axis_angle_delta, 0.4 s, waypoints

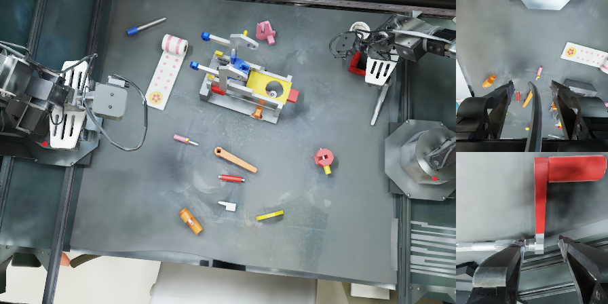R 216 -354 32, -3 -29 -96, 96 -28 6, 37. L -33 283 251, 1 -23 -97, 100 2 0, 48. Camera -196 22 919, 19 1 -98, 9 -100 1

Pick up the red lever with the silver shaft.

right position: -0.3 -0.5 -1.1; rotation: -0.60 0.68 -0.41 0.4; gripper: 3.6
left position: -0.1 -0.3 -0.1; rotation: 0.77 -0.38 -0.51 0.7
